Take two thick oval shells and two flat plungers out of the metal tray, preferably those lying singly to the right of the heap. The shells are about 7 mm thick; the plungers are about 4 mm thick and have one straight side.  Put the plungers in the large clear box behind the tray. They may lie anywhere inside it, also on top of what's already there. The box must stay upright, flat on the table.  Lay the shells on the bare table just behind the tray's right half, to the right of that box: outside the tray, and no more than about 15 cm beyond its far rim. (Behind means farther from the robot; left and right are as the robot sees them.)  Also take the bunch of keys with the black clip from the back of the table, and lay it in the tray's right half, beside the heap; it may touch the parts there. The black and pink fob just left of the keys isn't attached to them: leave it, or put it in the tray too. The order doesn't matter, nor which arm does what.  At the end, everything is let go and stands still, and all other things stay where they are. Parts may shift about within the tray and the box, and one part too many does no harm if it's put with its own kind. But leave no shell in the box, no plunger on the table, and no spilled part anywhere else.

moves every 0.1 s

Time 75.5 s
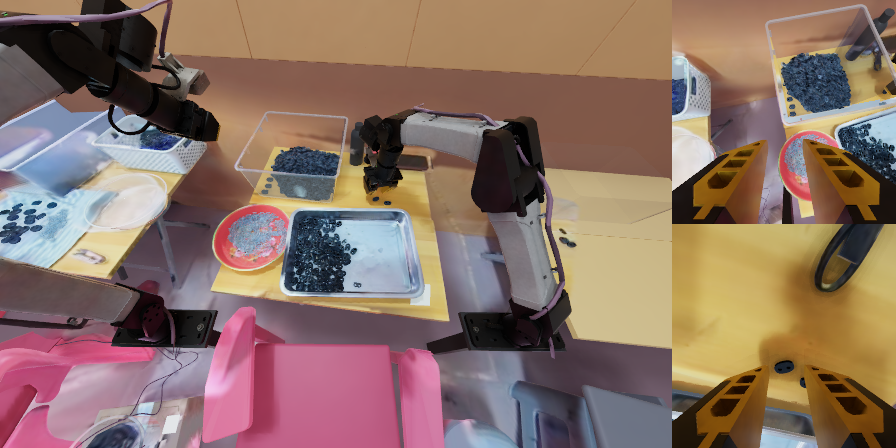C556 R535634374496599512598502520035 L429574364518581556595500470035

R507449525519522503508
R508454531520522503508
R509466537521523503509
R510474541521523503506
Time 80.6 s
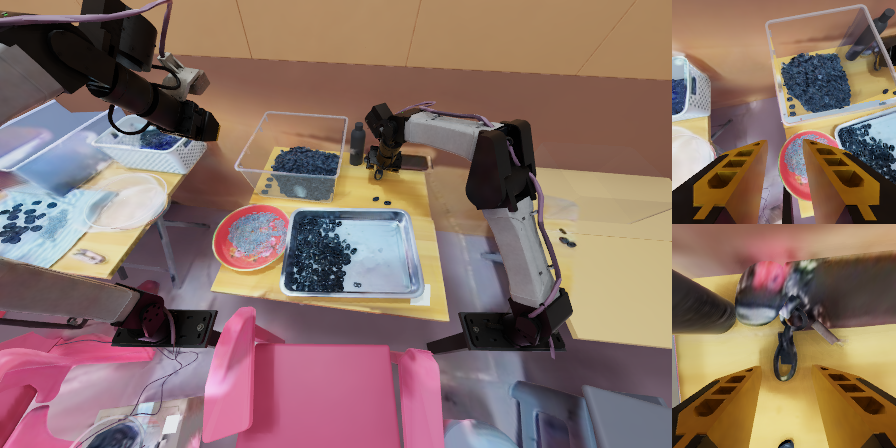C556 R541633399504590543598504482051 L429574364518581556595500470035

R501513504
R500515504
R501517503
R501518502
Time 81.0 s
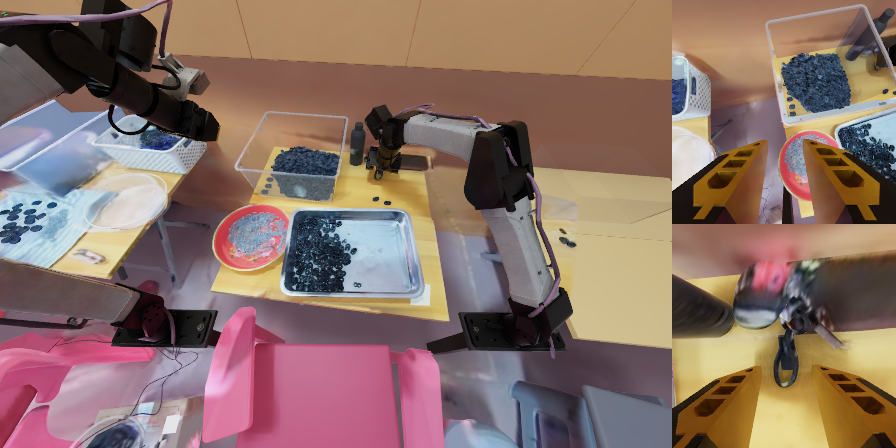C556 R541635400504590543598505482051 L429574364518581556595500470035

R501518502
R501518502
R502519501
R502520499
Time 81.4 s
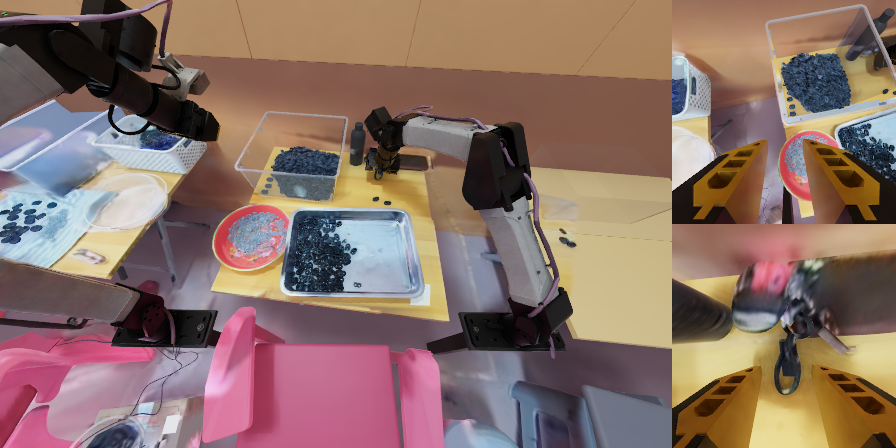C556 R541636401503590544598505482051 L429574364518581556595500470035

R502520499
R502520498
R503523497497499499500
R503525496497499499500
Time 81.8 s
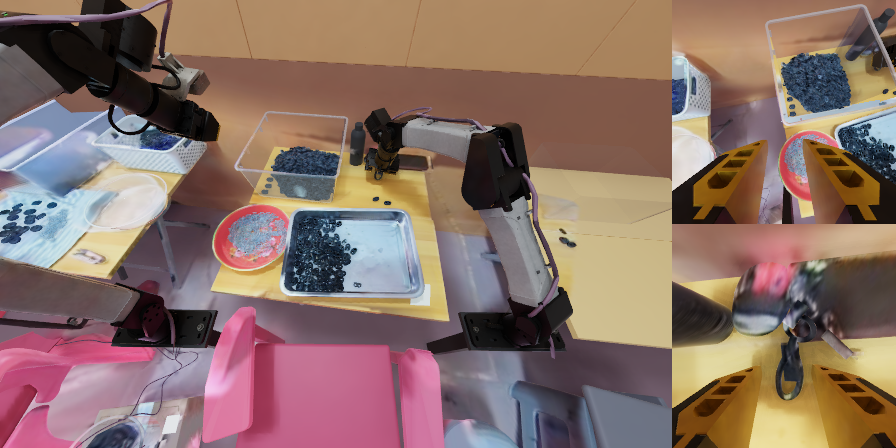C556 R541637402503589545598506483051 L429574364518581556595500470035

R503525495496499499500
R503525495496500499500
R503524496497500499500
R503524496497500500500
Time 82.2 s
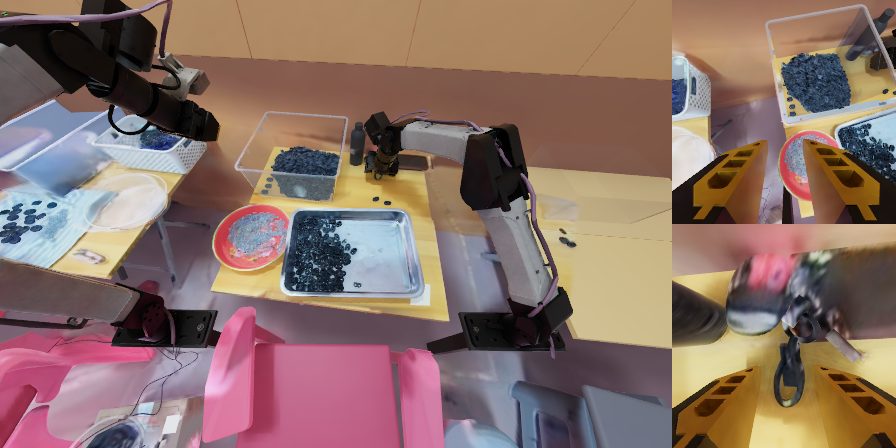C556 R541640402503589545598506483051 L429574364518581556595500470035

R503524495497500500500
R500500500500500500500
R500500500500500500500
hold
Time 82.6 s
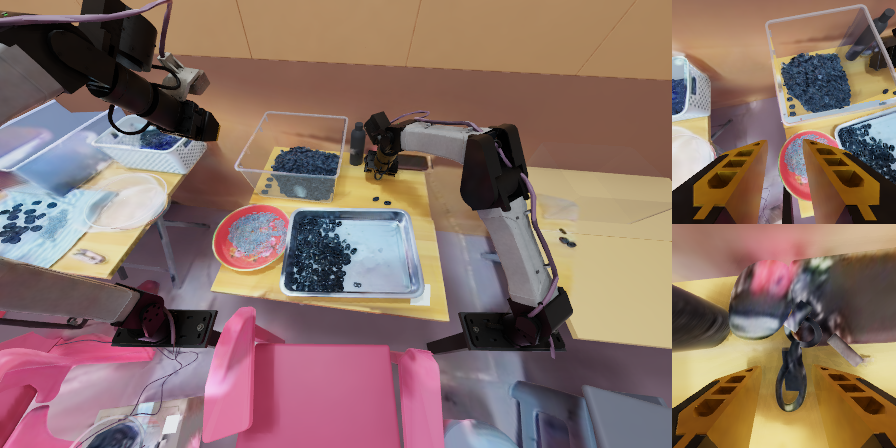C556 R541639403503588547598506483051 L429574364518581556595500470035

hold
R500501499499500500460
R500501499499500500460
R500501499499500500468
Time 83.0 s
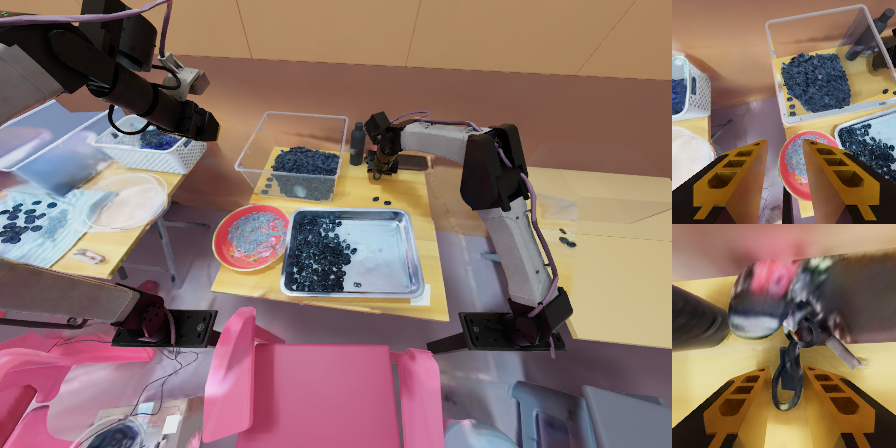C556 R541639403503588547598506483029 L429574364518581556595500470035

R500501499500500500472
R500501500500500500472
R500501500500500500472
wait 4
R499488495
R498475491
R497458480
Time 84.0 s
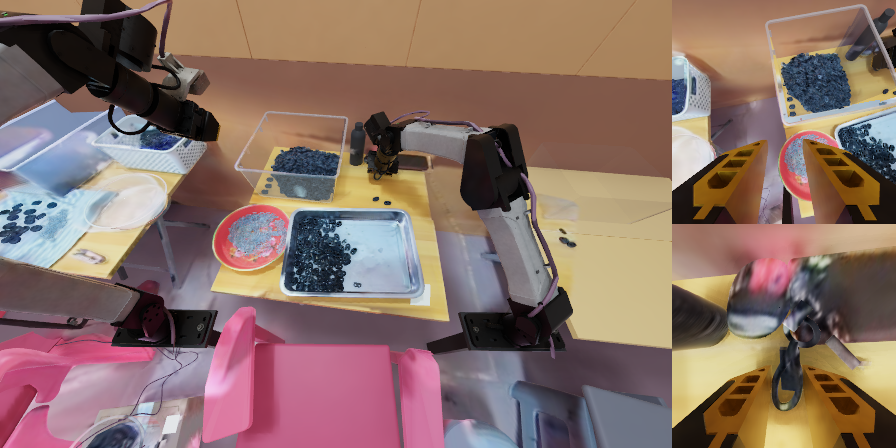C556 R541639402503589546598505483029 L429574364518581556595500470035

R496440471
R492437462
R489443457
R491458454
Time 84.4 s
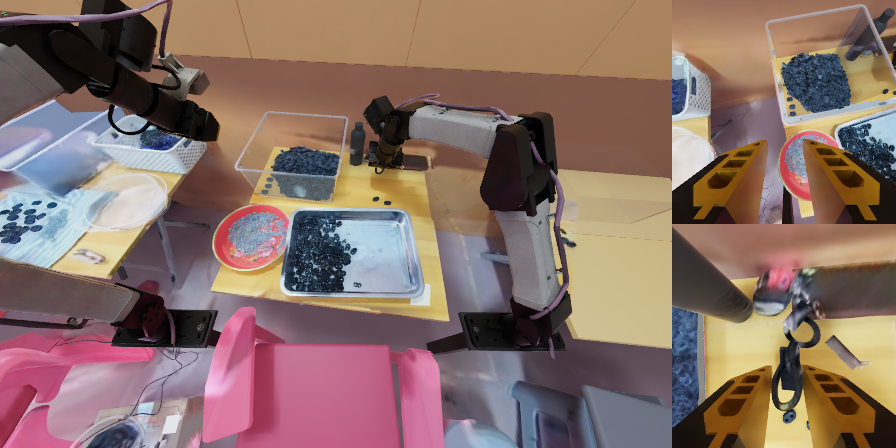C556 R538623392502588547599506484029 L429574364518581556595500470035

R493476452
R495486452
R494488451
R494486469502503502490
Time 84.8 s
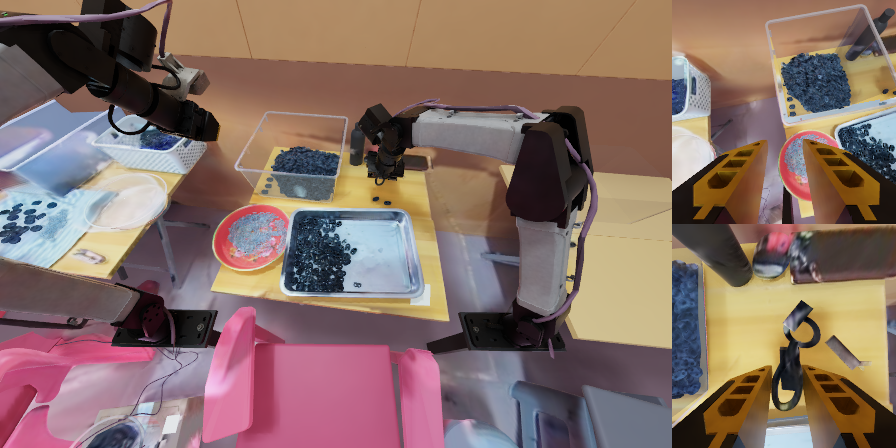C556 R536622377504590543599502485029 L429574364518581556595500470035

R493483470504503503490
R494485468504503503490
R495488458503503502490
R493486469503502503490
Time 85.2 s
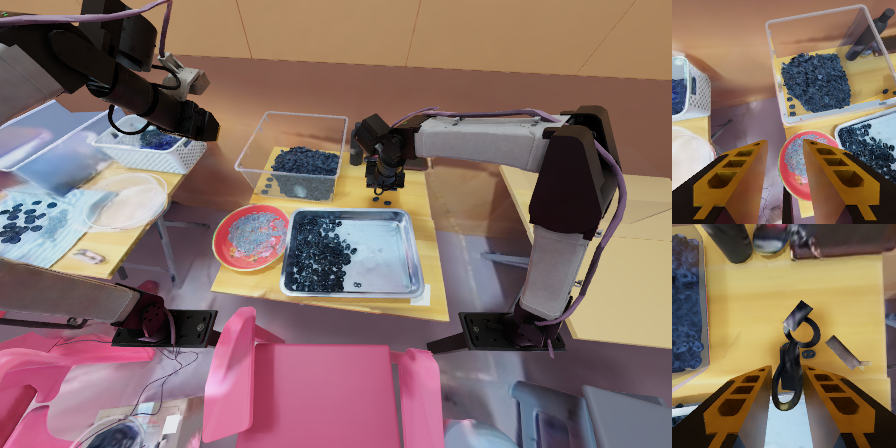C556 R534621366504590543599502485029 L429574364518581556595500470035

R492486469504503504490
R494488467504503503490
R496490458503503502490
R495489468503502502490
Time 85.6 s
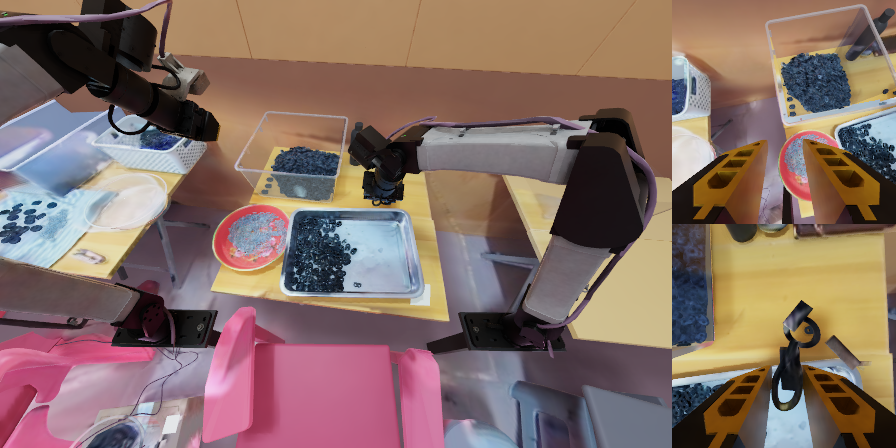C556 R531620355503590544599503486029 L429574364518581556595500470035

R495490468503503502490
R498493466503504502490
R499497458502504501490
R498495467502503501490
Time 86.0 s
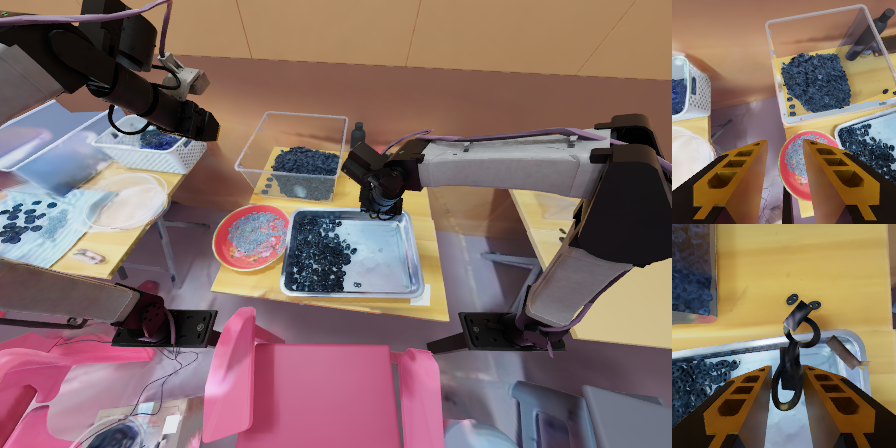C556 R528620344503589545599504486029 L429574364518581556595500470035

R499502471502503502490
R502510472502504501490
R503518466502504501490
R499510475503503502490
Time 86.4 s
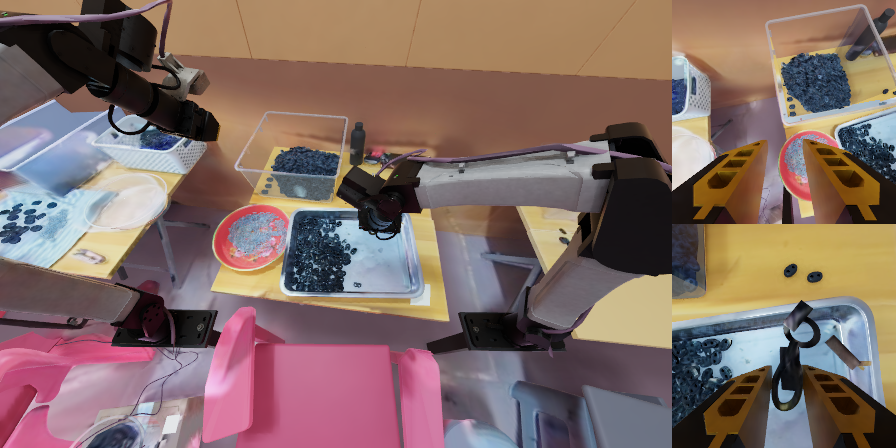C556 R527626334505590544599502486029 L429574364518581556595500470035

R498511484503503503490
R499510493504504504490
R501515493504504503490
R502516492503503501490
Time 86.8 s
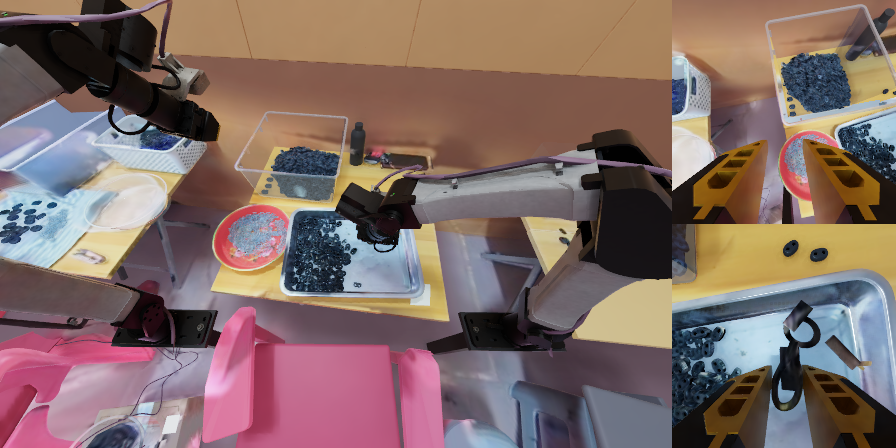C556 R527630331503589545599505484029 L429574364518581556595500470035

R500513493502502501490
R500513495
R503515496
R505517495
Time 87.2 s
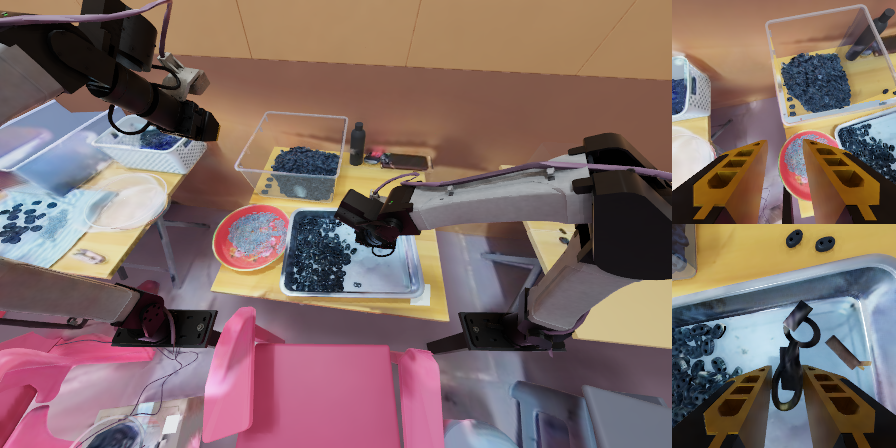C556 R525633331501589547598507483029 L429574364518581556595500470035

R505516495
R504515495
R504514495
R505512495
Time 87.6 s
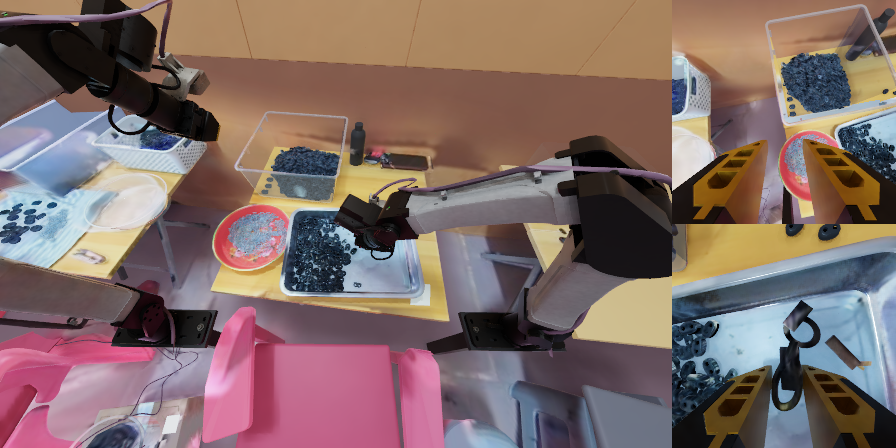C556 R525636330501589546598507483029 L429574364518581556595500470035

R506510495501501498517
R506507496501501498517
R506507496501501497515
R506506495500501497500
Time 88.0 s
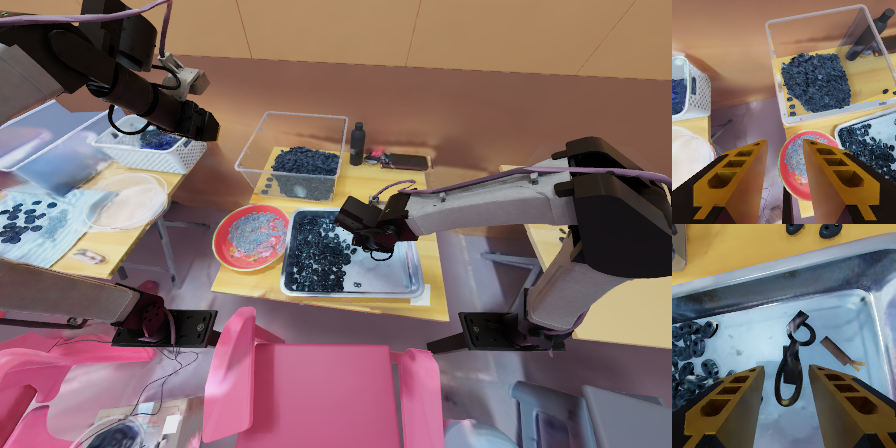C556 R525636330501588547598508483045 L429574364518581556595500470035

R506507495500501497500
R506507495500501497500
R506507495500500497500
R506507495500500497500
R507507495500500497500
R507507494499500497500
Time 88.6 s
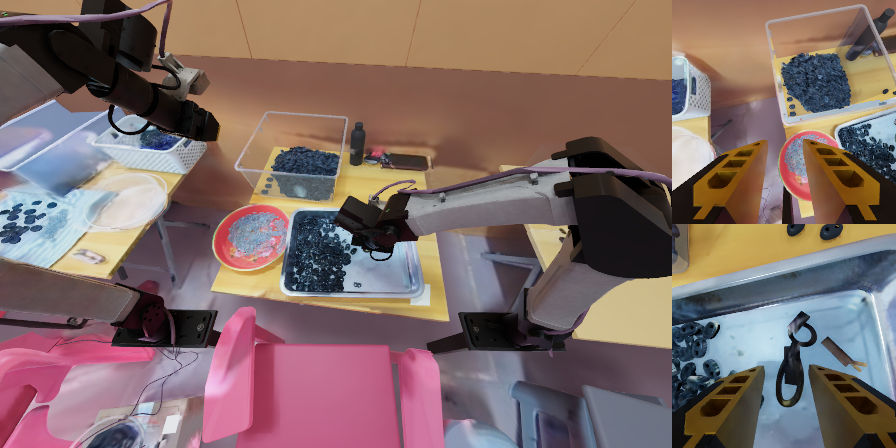C556 R525636331501588548598509483045 L429574364518581556595500470035

R507507494499501496500
R508507494499501496500
R508507494499500496500
R507507494499500496500
R507507494499500496500
R507507494499500496500
R507506494499500496500
R507507494499500496500
R507506495499501497500
R507506495500501497500
R508505495500501497500
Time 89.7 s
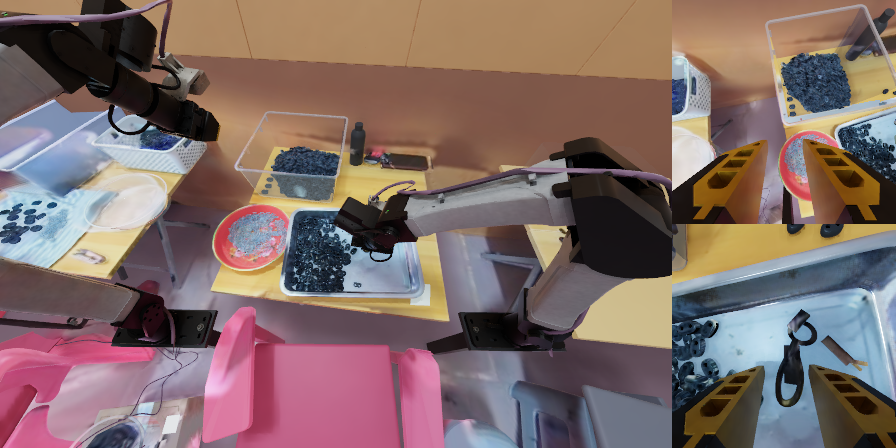C556 R525637330501588548598508483045 L429574364518581556595500470035

R507505495499501497500
R507505496499501497500
R507505496
R507505496
R507505496
R507505496
R507505496
R507505496
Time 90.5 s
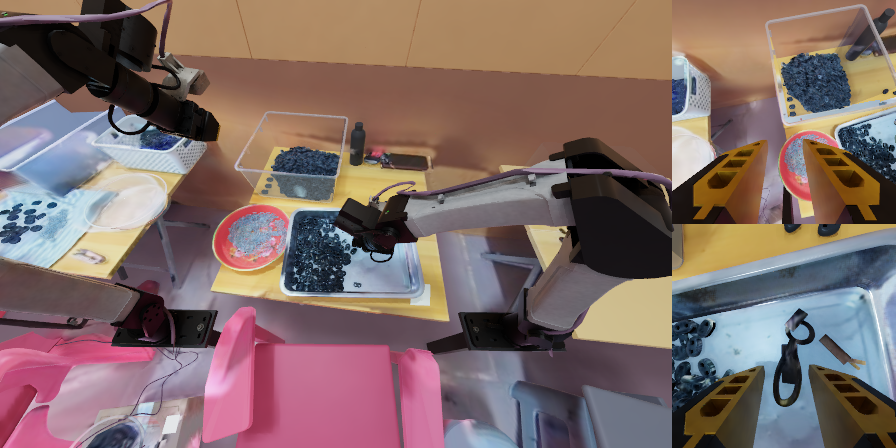C556 R525637330502588548598507483045 L429574364518581556595500470035

R505504497
R503503498
R501501499
R501501499
R501488492
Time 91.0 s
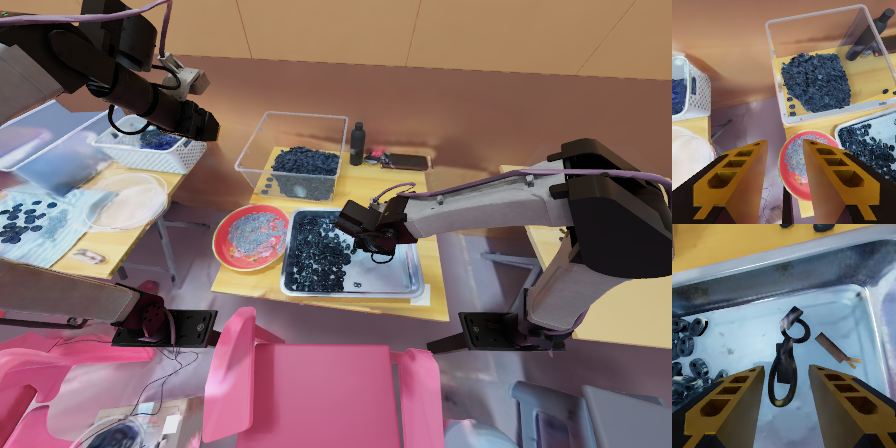C556 R526638329503588547598506482045 L429574364518581556595500470035

R500475485
R500454475
R498434472
R512424477502501504500
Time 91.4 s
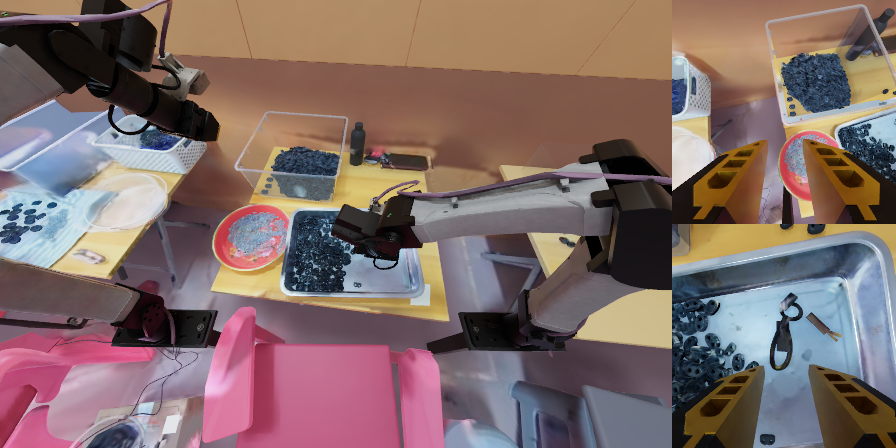C556 R525628321504589546599504484045 L429574364518581556595500470035

R530426481502502503500
R547448491
R552467499
R554483505499501497500
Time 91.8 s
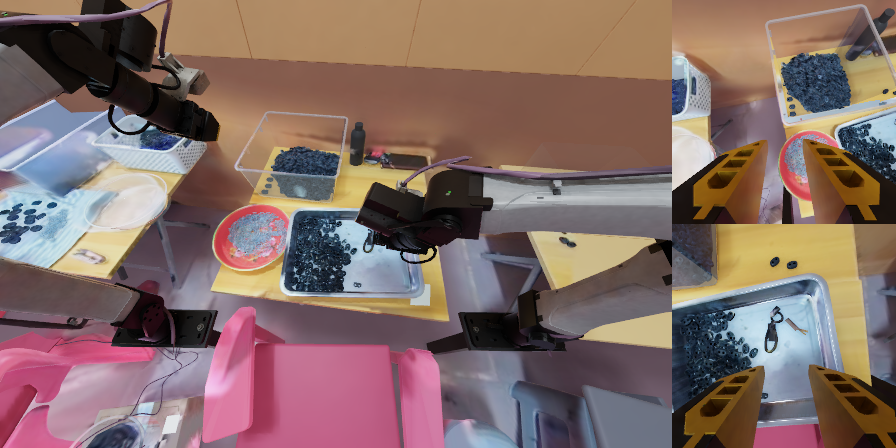C556 R536612318502588548598508482045 L429574364518581556595500470035

R542491506499500497500
R537489506
R535488506500497501500
R542487508
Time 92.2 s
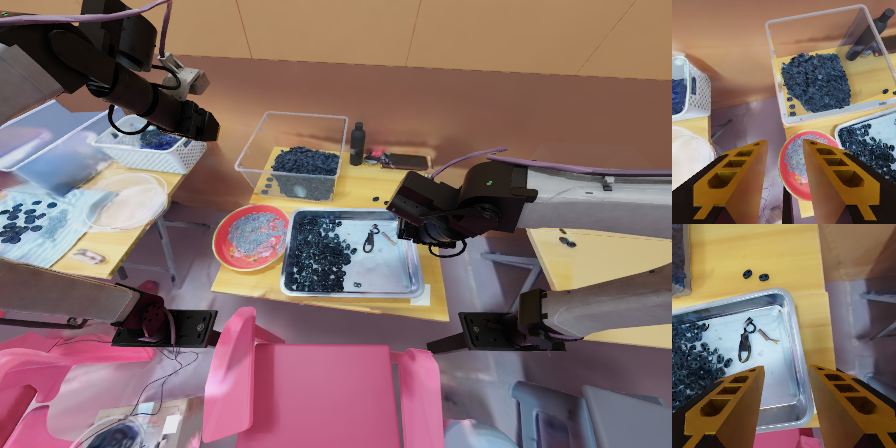C556 R550610321506588548598504480045 L429574364518581556595500470035

R532488506499497502500
R528489504499496501500
R525492502498495501500
R526493502498496501500
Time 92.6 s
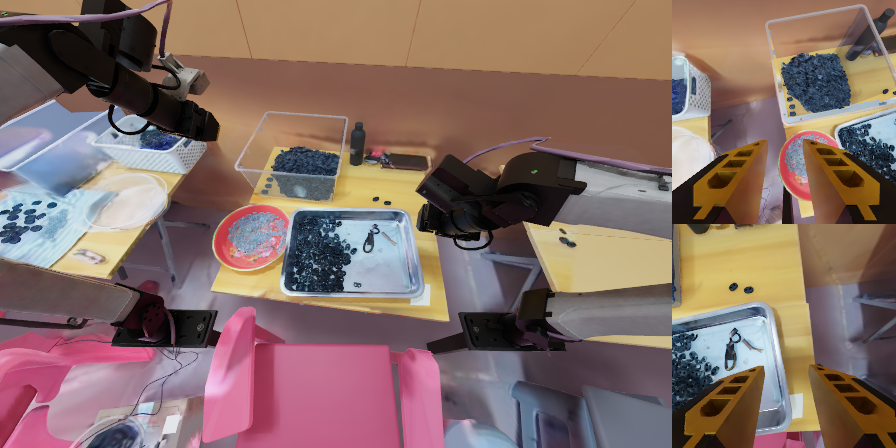C556 R561607323506587548598505479045 L429574364518581556595500470035

R523492502499496502500
R516493500499495502500
R512495500498495502500
R510496500498496502500
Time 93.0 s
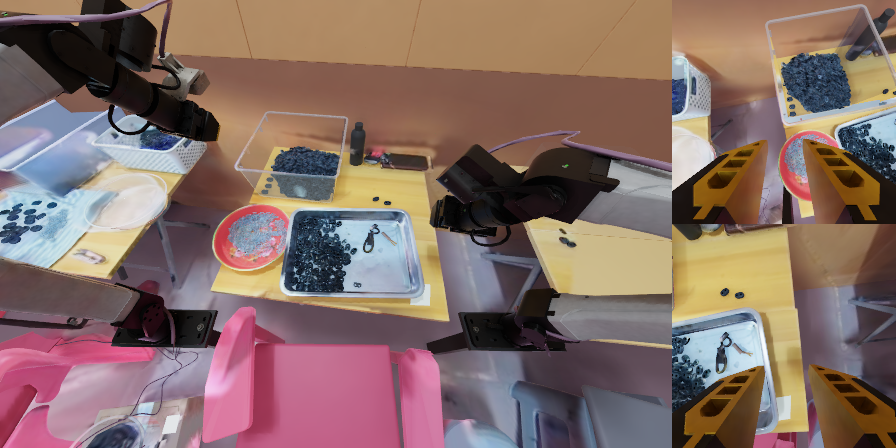C556 R567606324506588548598504480045 L429574364518581556595500470035

R509496500499496502500
R508496499499497502500
R507495499500497503500
R507495499500497503500
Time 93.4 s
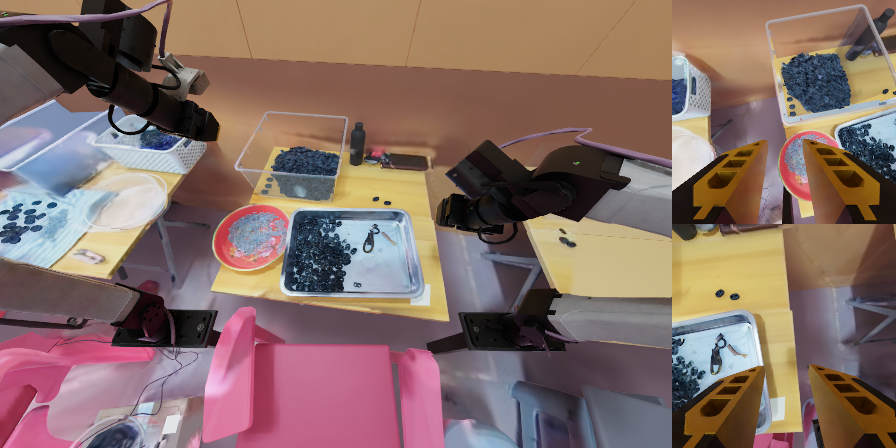C556 R570605324506588547598503481045 L429574364518581556595500470035

R506496499500497503500
R503496499500497503500
R500497499499497503500
R498497498499498503500
